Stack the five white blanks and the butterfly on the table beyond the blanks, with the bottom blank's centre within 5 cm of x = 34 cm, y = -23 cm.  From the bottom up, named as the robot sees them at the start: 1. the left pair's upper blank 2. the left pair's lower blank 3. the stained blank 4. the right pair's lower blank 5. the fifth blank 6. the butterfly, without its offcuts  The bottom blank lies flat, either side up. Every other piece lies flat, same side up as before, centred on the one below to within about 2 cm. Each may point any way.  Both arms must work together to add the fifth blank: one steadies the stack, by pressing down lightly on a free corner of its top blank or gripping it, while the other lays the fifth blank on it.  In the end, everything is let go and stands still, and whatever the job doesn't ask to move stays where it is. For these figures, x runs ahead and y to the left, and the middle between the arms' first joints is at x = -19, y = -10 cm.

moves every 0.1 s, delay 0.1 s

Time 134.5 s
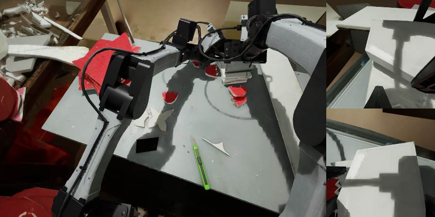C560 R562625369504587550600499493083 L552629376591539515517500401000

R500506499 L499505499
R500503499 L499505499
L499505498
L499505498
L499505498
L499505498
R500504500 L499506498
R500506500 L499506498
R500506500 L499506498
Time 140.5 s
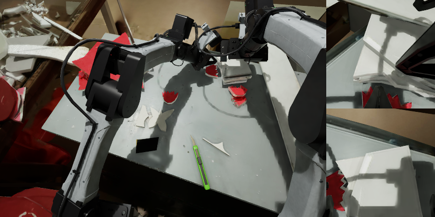C560 R560623368504589546600499492097 L544628371584552515527484405000

R497464500503500500500 L490428510517495492500
R497465500503500500500 L488431509516495493500
R497472500 L490430511517495492500
R498486497 L499430517519497491500
R491497489499501500500 L488433512517494493500
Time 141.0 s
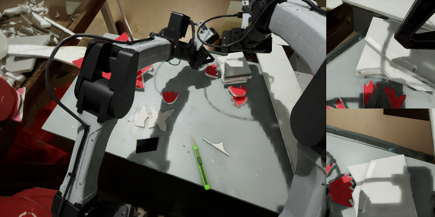C560 R559614369504587549600499492097 L541624370583552519530485406000

R483501483498502500500 L474433506515490495500
R485501484 L477432508516491494500
R492501490 L487427516518493492500
R502502496 L498430520520496491500
R500506489498504499500 L488436511517493494500
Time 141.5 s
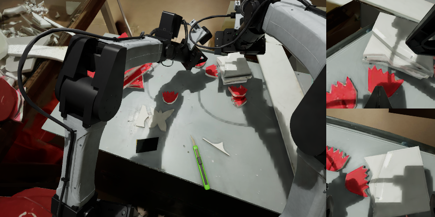C560 R553612366503587549600501493097 L534621369581554525538486408000

R499506489498503499500 L486440508516494494500
R491506484498503498500 L475434506516490495500
R492503488499502498500 L482430513518492494500
R488503485499503498500 L475430511517489494500
R486503483499504498500 L470430509517487495500
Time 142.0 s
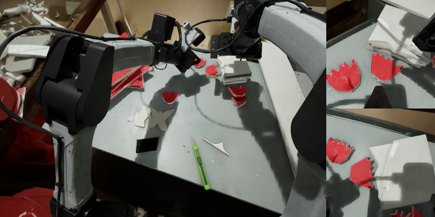C560 R549613362503589546600501491097 L526619366577556531545486412000

R491504485499504498500 L474436507516489495500
R488504485500504498500 L471434509517488496500
R487505484500505499500 L467433509517487496500
R484505481499505498500 L460435504516485497500
R489503487501504498500 L469437508516488496500
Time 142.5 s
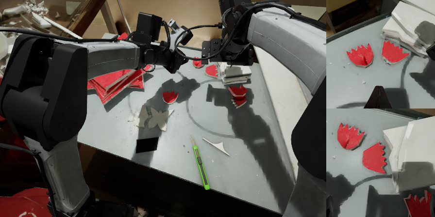C560 R542613356504590544599501490097 L516616363571559539556488418000

R489503487501505498500 L469437508516487497500
R489504484500505498500 L467440506515486497500
R485504483500506498500 L460443500514484498500
R488504487500504498500 L468443504515487498500
R489505485500505498500 L467443504514487498500
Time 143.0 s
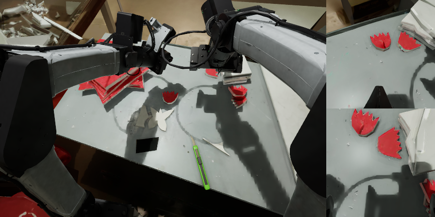C560 R534613350505590543599501487097 L502610360562560550569490428000

R490506482499506498500 L464446502513487499500
R487507478498506498500 L456450496511484500500
R490505483499504498500 L465452499511487500500
R491506481498505497500 L465453497511487500500
R491508479497506497500 L463455495510487500500
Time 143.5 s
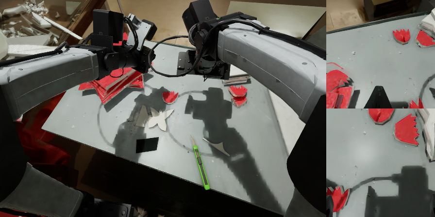C560 R524613345504590544599503485097 L488603357550561561580494441000

R488509476496506496500 L455457491509484501500
R493509478496504496500 L465457496510487500500
R494509478496505496500 L465457495510487500500
R494509477497506496500 L463461492509487501500
R490509474497506496500 L456462488508484501500
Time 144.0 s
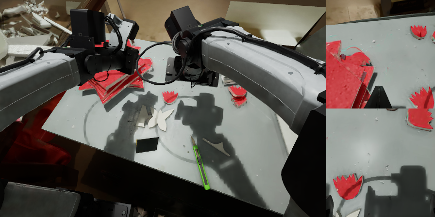C560 R516613339505591542598503483097 L476600354540563566588495452000

R493509477497504496500 L465462492509487501500
R494508478496505496500 L465462491509487501500
R495508478496506495500 L463465489508487501500
R491508476496506495500 L455467485507485502500
R494507480497504495500 L465467490509488502500
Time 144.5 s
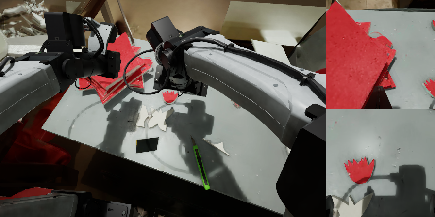C560 R509614333506591540598503479097 L462598348528566569594495467000

R494506482498505495500 L467468489509488502500
R494506482498506495500 L465471487507487502500
R489506480498506495500 L457471483506485502500
R493506484498504496500 L466469488508488502500
R492508486498505496500 L467471487508488503500
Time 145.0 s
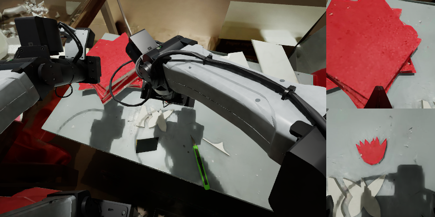C560 R499614324506592539597503477097 L447597342514570570599496485000

R492512487497506495500 L465474485507488503500
R487514484497505494500 L457475482506485503500
R491516487497504494500 L466473487507488503500
R497528492496504493500 L468473487507489504500
R502535498496504492500 L468474486507489504500
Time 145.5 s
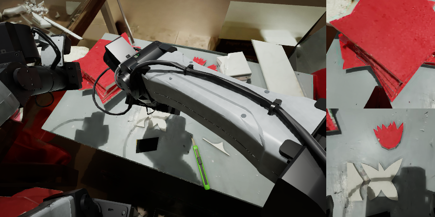C560 R490612319504592539597507475097 L434597335503573568600496500000

R502537501496504492500 L465474485507488504500
R501534501497503492500 L471473488508490505500
R501528502498502493500 L477474491508492505500
R503523504499502494500 L480474493508494505500
R503521506500501494500 L480474494508494505500
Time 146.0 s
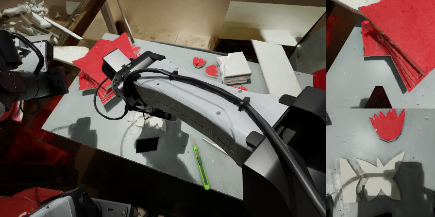C560 R489619318508593535596503472097 L424598330494576565599496513000

R503520506500501494500 L482473495508495506500
R503520506500501494500 L485472497509496506500
R503520506500501495500 L487471498510497507500
R503519506500501495500 L486470499510497507500
R504518505500501495500 L486470499510497507500
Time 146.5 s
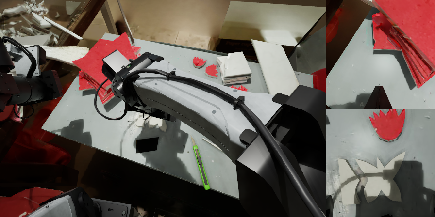C560 R489620318508593535596502472097 L420599327491578562598496519000

R504518505500501495500 L486471499510497507500
R504518505500501495500 L488470501510498507500
R504518505500501495500 L491470502510499507500
R504518504500501494500 L493470503510500507500
R505518504500501494500 L493469503510500508500
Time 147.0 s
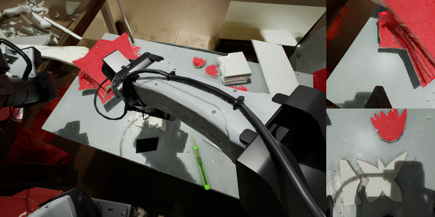C560 R489620318508593535596502472097 L417599326490578561597496522000

R504516503500501495500 L493469504511500508500
R503511503500500496500 L493468504511500508500
R503510503500500497500 L493468504511500508500
R503510502500500497500 L493468504511500508500
R503510502500500497500 L493468505511500508500
R504511502500500496500 L493468504511500508500
R504511502500500496500 L493471505510500507500
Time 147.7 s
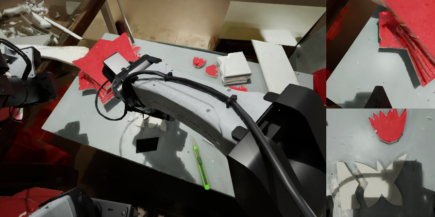C560 R489622319509593535596501471097 L417598325489578562597496522000

R504511502500500496500 L494474505509500506500
R504511502500500496500 L494475506509500506500
R504511502499500496500 L494475506509500506500
R504511501499500496500 L494475506509500506500
R504510501499500497500 L494475506509500506500
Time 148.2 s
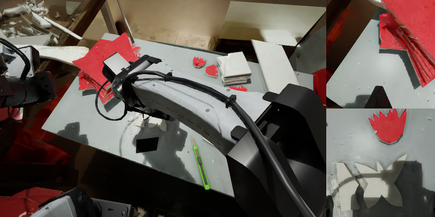C560 R489622319510593535596501471097 L417597325488577562597497522000

R503508501 L494475506509500506500
R503507501 L494477506508500506500
R504507501 L494481506507500505500
R504507501 L495486506505500503500
R503507501 L496489506504500502500
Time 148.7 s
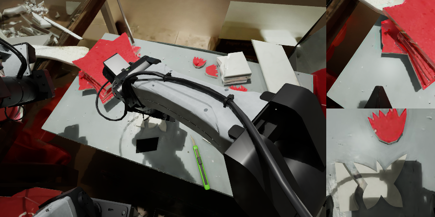C560 R489623319510593535596500471097 L417594325486574565597499522000

R503507501 L497489506504500502500
R504507501 L497489506504501502500
R503507501 L498489506504501502500
R504507501 L498489506504500502500
R504507501 L498489506504500502500
R504507501 L498489506504500502500
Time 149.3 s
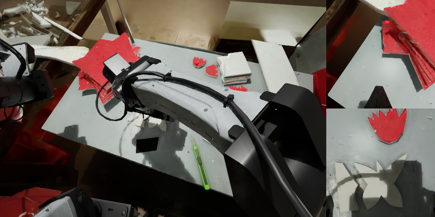C560 R489623319510593535596500471097 L416594325485574565597499522000

R503507501 L498489506504500502500
R504507501 L498489506504501502500
R503507501 L499489506504501501500
R503516501500500497468 L499489507504501501500
R503524501500500497468 L499489507504500501500
R503525500499500497484 L498490506504500501500
R504528498498500497500 L499491506504500501500
R504526498498500497500 L499490506504500501500
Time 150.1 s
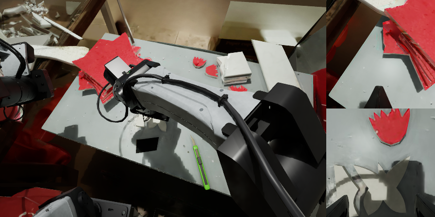C560 R489626320510593536596501471066 L416594325485574565597500522000

R504524497 L499491506504500501500
R504523497499500497500 L499491506504500501500
R505521497499500497500 L499491506504500501500
R505521497499500497500 L499491506504500501500
R504521496498500497500 L499491506504500501500
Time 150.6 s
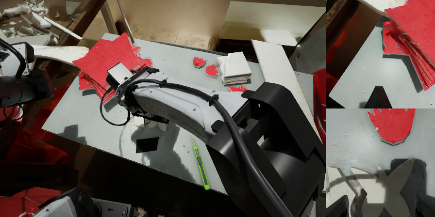C560 R489630320510593536596501471066 L416594325485574566597500522000

R505522496498500497500 L499492505503500501500
R505519496498500497500 L500493504
R506516495498500497500 L500495502
R505513495498500497500 L500497501
R506513495498500497500 L500498501
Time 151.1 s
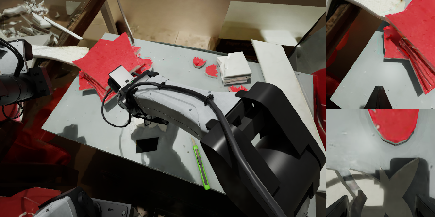C560 R488633320510593537596501471066 L415592326484572567597500522000

R506513495498500497500 L500498501
R506513495498500497500 L500498501
R506512494498500497500 L500498501
R506512494498500497500 L500498501
R506512494497500497500 L500498501
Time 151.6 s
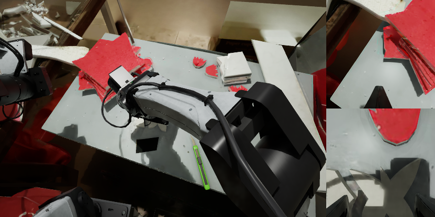C560 R488633321510592537596501471066 L415592326484572567597500522000

R506511495498500497500 L500498501
R506511495498500497500 L500498501
R506511495498500497500 L500498501
R506511494498500497500
R506511495498500497500
R505510495498500497500
R504508496498500497500
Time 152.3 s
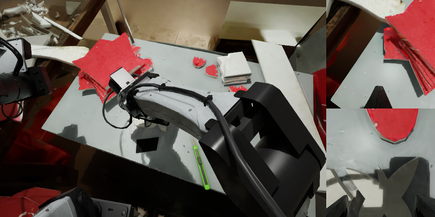C560 R489634320510593536596501471066 L415591326484572568597500522000

R504508497498500497500
R504508497498500497500
R504507497
R504506497
R504505497
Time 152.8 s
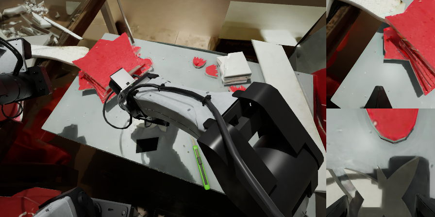C560 R489635320511593536596500471066 L415591326484572568597500522000

R503505497
R503504497
R503504497
R503504497
R503504497
R503504497
R503504497
R503504497
R503504497
R503504497
R502503498
R502502498
R502502498
R502502498
R502502498
R502502498
R502502498
R502502498
R501501498
hold
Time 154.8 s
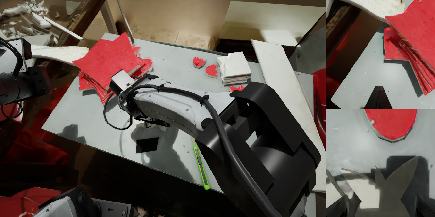C560 R489636320512593535596499471066 L415591326484572568597500523000

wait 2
R501503498
R502505496
R502506496
R500503499
R497499502
R497498503502500502500
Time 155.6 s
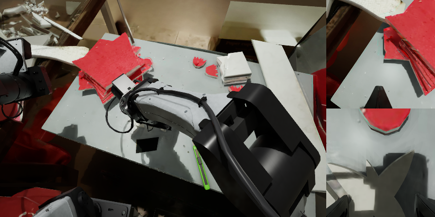C560 R491638317514593533596496471066 L415591326484572568597500523000

R497498503502500502500
R497498503
R496497504502500502500
R496497504502500502500
R496497504502500502500
R496497504502500502500
R496497504502500502500
R496497504502500502500
R497497503
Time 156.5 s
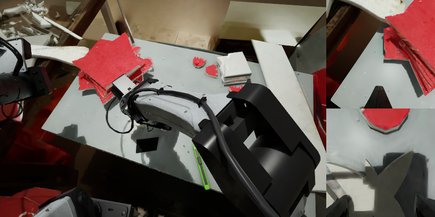C560 R491638317514593533596496471066 L415591326484572568597500523000

R498497503
R498498502
R499498501
R499498501
R499498501
R500498501
R500498501
R499498501
R500498500
R500498501
R500498501
R500498500
R499501502
R498503503
R499503503
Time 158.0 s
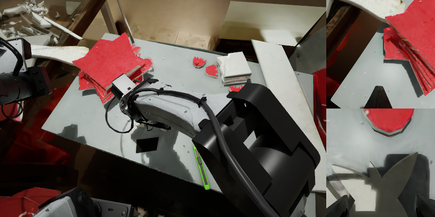C560 R490638318513593535596497471066 L415591326484572568597500523000

R499505502
R499506502
R500505502
R500505501
R501504500
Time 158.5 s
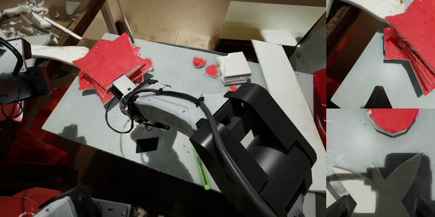C560 R489639319512593535596498471066 L415591326484572568597500523000

R501503500
R502503500
R502503500
R502503500
R501503500
R501503500
R502503500
R501502500
R501502500
R501502500
R501502500
R501502500
R501502500
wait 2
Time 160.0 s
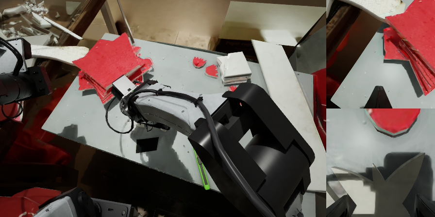C560 R489640319512593535596498471066 L415591326484572568597500523000

hold
R501500500500500500495
R500499500500500500495
R500499500500500500492
R500499500500500500492
R500499501500500500492
R500499501500500500492
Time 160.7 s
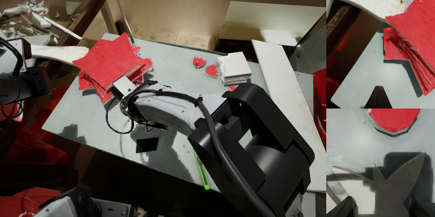C560 R490640319513593535596498471056 L415591326484572568597500523000

R500499501500500500492
R500499500500500500492
R500499500500500500495
R500485501500500500495
R500471501500500500506
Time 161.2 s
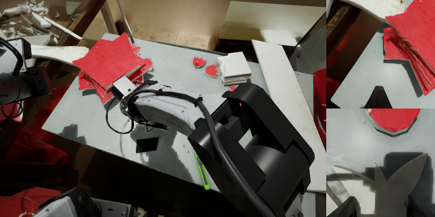C560 R490640319513593535596498471051 L415591326484572568597500523000

R500449502
R500429502
R512430508
R526438512
R534450513
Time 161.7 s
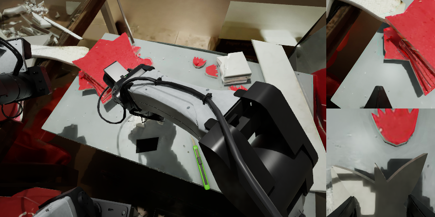C560 R488628321512593535596498472051 L415591326484572568597500523000

R541461519
R540467522
R537469522501496502500
R536469523501496504500
R534469523502495504500
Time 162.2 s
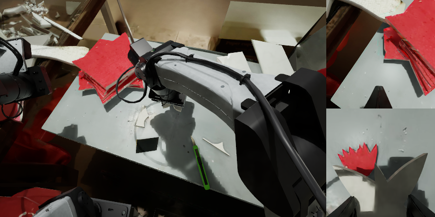C560 R504624330517593533595494469051 L415591326484572568597500523000

R532470524503495505500
R531470526503495505500
R530469528504495506500
R529468530505495506500
R529470531505495506500
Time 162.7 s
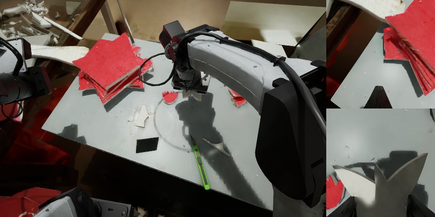C560 R520622338518594530595492469051 L415591326484572568597500523000

R529473532505495506500
R529477532504495505500
R530482531503495504500
R530489530501494503500
R530492527500494503500
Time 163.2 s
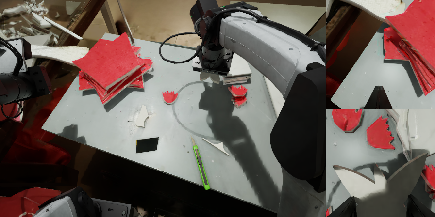C560 R534616349515593535595496469051 L415591326484572568597500523000

R531491526499494503500
R532490524499495503500
R532489523499495503500
R531494521498495503500
R527497518498495503500
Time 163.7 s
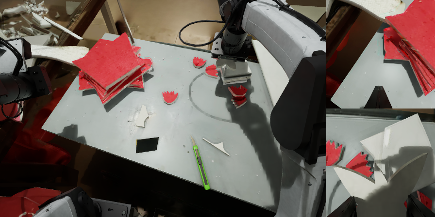C560 R549615362515592536595497470051 L415591326484572568597500523000

R522499514498495504500
R515498508498495504500
R508501505499495504500
R504503503499496503500
R501505503500496503500
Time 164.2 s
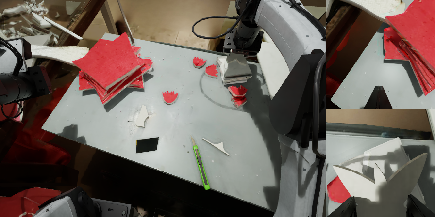C560 R558617367514593535596496471051 L415591326484572568597500523000

R501507503500497504500
R502508504500497504500
R503507505501498504500
R502508505501498503500
R501508505502498503500
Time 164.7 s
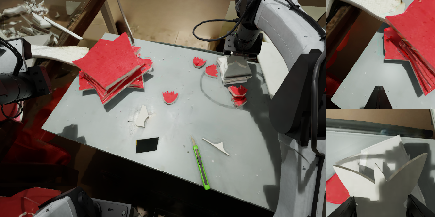C560 R559620367514593533596496472051 L415591326484572568597500523000

R500507505502498503500
R500504506502498503500
R500498507503498504500
R500497507503498504500
R500497506503498503500
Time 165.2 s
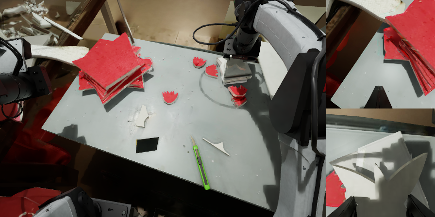C560 R559623367514594532596495472051 L415591326484572568597500523000

R500498506503498503500
R500498505503498503500
R500497505502498503500
R500496505502498503500
R500494505503498503500
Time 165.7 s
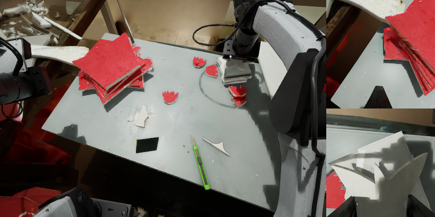C560 R559624367513594532596496473051 L415591326484572568597500523000

R500494505503498503500
R500494505503498503500
R500495505503498503500
R500494505503498503500
R500495504502498503500
R500499504502499503500
R500502504502499503500
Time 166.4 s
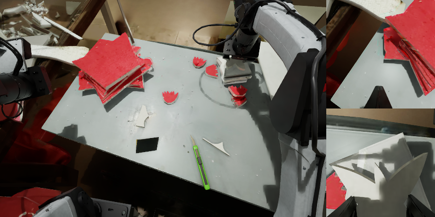C560 R559624367513594533596496473051 L415591326484572568597500523000

R500505504502499503500
R500506503502499503500
R500504504502499503500
R500503505503499502500
R501502506503499502500
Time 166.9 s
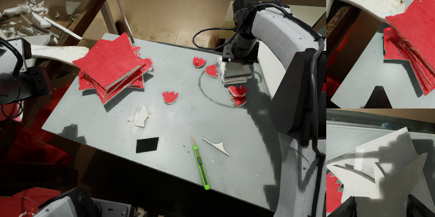C560 R559627367512594532596496473051 L415591326484572568597500523000

R501502504502499502500
R501498505503499502500
R501498504502499502500
R501498503502499502500
R501498502
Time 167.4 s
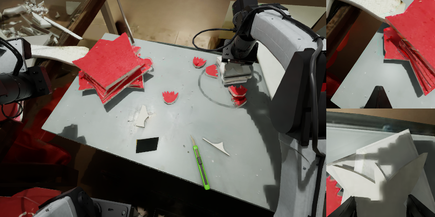C560 R559628368512593534596497473051 L415591326484572568597500523000

R501498502
R501498501
R501498501
R501498501
R501498501
R501498501
R501498501
R501498501
R501498501
R500498501500500501525
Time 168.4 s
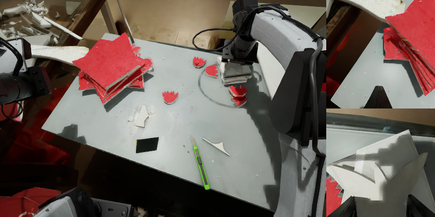C560 R559628368512593534596497473051 L415591326484572568597500523000

R499499500500500499525
R499499500500500499514
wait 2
R498499500
R498499500
R498499500
R498499500
R498498501
R498498501
R498498501
R498498501
R498498501
R499499500
hold
R500484500
R500470500
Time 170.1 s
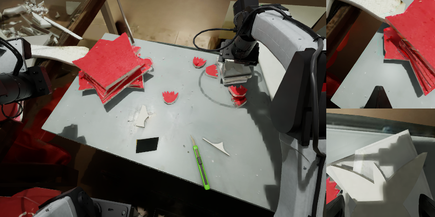C560 R559629368512593534596497474074 L415591326484572568597500523000

R500449497
R499438491
R497447471496501499500
R494461453493501499500
R493480452492501499500
